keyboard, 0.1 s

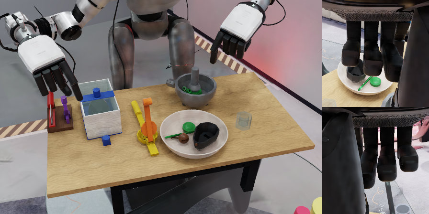R -219 514 707, 41 91 -4, 55 -29 -78, 47, tips 6 82 206, -10 180 199, -14 78 131, -32 79 122, -51 87 115. L 181 515 900, -39 82 41, 70 -2 71, 53, tips -53 -83 192, -71 -186 184, -50 -79 119, -66 -78 108, -83 -83 96. Camera 874, 0 62 79, 100 0 0

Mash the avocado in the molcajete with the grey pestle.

R> z7 L> w1 z10
